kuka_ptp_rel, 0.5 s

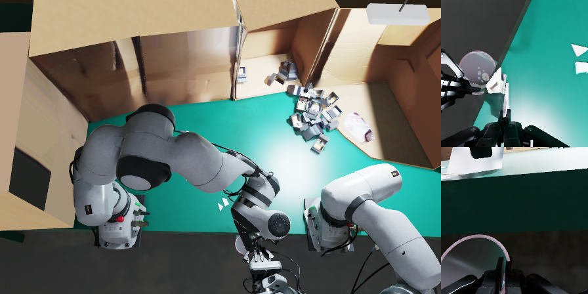R joints 22 -78 139 -125 20 122 138, -99 -132 -110, 92 11 -37, 8 -99 -10, 7. L joints -77 27 -22 -123 31 137 122, -50 -117 22, 20 10 -98, 88 43 22, 3. Camera -300 29 1284, 42 -1 -91, 2 -100 1

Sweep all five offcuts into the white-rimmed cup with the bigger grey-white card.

R: GRIP(0.0)
L: PTP_REL {A1 -0.62, A2 0.65, A3 -0.18, A4 1.07, A5 -0.05, A6 -0.62, A7 -0.50}
L: GRIP(0.0)
